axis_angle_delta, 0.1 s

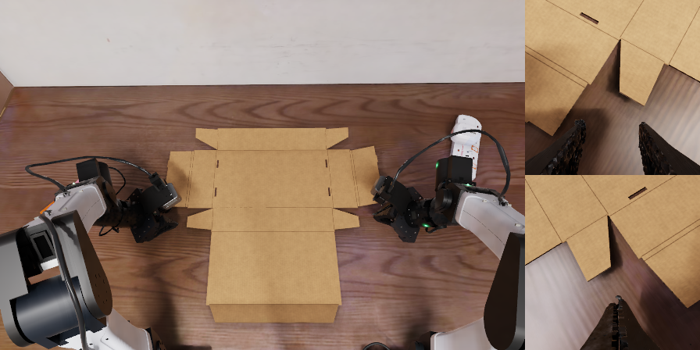R 310 -219 55, 28 50 -82, 86 -51 -2, 0. L 315 264 47, 27 -52 -81, -86 -50 3, 39. Camera -13 41 818, 50 1 -87, 0 -100 -1

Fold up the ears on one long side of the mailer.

right position: 0.2 0.3 -1.2; rotation: -0.23 -0.82 0.52 0.3
left position: 0.2 -0.2 -0.8; rotation: 0.29 -0.96 0.02 1.0; gripper: 0.0
